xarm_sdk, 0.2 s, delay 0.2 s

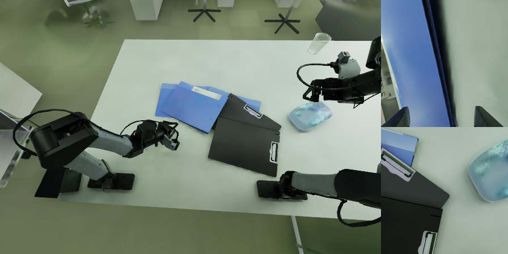R 276 -424 303, 45 0 -89, -2 -100 -1, 98. L 262 111 47, 64 -61 -47, -35 32 -88, 45. Camera -85 -1 727, 46 4 -89, 5 -100 -2
right.set_servo_cartesian([275.6, -423.6, 303.0, -179.4, -26.8, -1.5])
right.set_gripper_position(850)
left.set_servo_cartesian([262.5, 111.3, 46.7, -118.1, -0.7, -133.5])
left.set_gripper_position(393)

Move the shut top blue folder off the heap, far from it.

left.set_servo_cartesian([276.5, 86.7, 42.7, -113.1, 0.2, -136.0])
left.set_gripper_position(388)
